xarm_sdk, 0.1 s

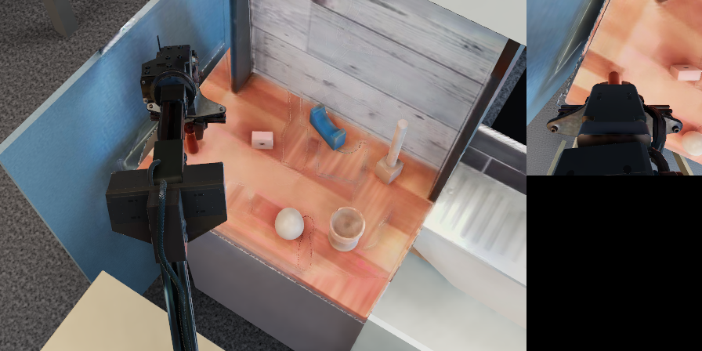R 314 260 62, 0 0 -100, 52 -85 0, 16. Camera -17 -84 897, 36 24 -90, 56 -83 0
arm.set_servo_cartesian([314.1, 260.1, 62.0, 179.9, 0.1, 31.5])
arm.set_gripper_position(257)

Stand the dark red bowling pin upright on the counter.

arm.set_servo_cartesian([314.4, 260.4, 88.2, 180.2, -0.3, 31.6])
arm.set_gripper_position(0)
